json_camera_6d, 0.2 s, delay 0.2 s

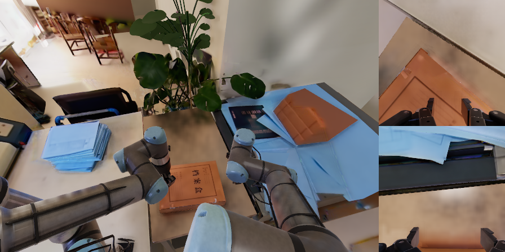R 217 246 880, 2 67 74, 12 73 -67, 88. L -113 266 823, 3 76 65, -72 -43 54, 43. Camera 898, -2 -67 -74
{"right": {"position": [0.217, 0.246, 0.880], "rotation": [0.992, -0.105, 0.064, 0.121, 0.735, -0.667], "gripper": 0.088}, "left": {"position": [-0.113, 0.266, 0.823], "rotation": [-0.693, 0.485, -0.533, -0.720, -0.431, 0.543], "gripper": 0.043}}

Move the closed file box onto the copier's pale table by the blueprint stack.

{"right": {"position": [0.217, 0.246, 0.880], "rotation": [0.992, -0.105, 0.065, 0.121, 0.735, -0.667], "gripper": 0.088}, "left": {"position": [-0.160, 0.282, 0.835], "rotation": [-0.959, 0.220, -0.179, -0.283, -0.689, 0.667], "gripper": 0.043}}
